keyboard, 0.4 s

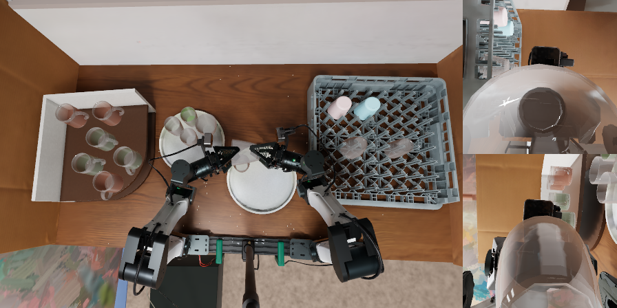R 23 805 175, -96 1 28, 2 100 2, 78. L -37 813 170, 92 2 39, 1 -100 3, 83. Camera 1042, -6 98 20, 100 6 0

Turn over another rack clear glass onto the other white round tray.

R> d58 f7 k2 e1 l2 z2 L> a19 f6 s2 j1 x10
